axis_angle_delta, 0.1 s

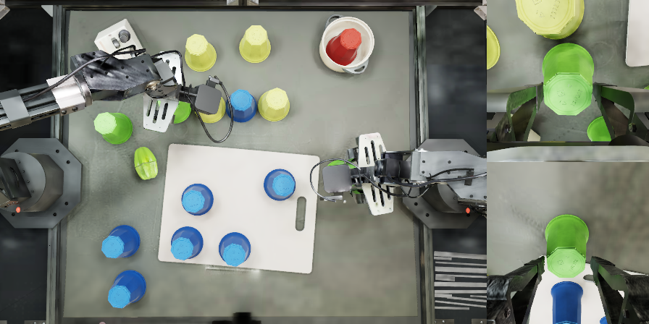R 14 -233 81, -3 21 -98, -99 -15 0, 54. L 175 158 72, 0 0 -100, -98 19 0, 50. Camera 2 1 850, 5 -1 -100, 0 -100 1

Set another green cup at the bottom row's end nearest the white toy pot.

right position: 0.1 -0.2 -1.4; rotation: -0.99 0.11 0.03 0.6; gripper: 5.4
left position: 0.0 0.0 -1.0; rotation: -0.84 0.50 0.22 0.5; gripper: 3.6
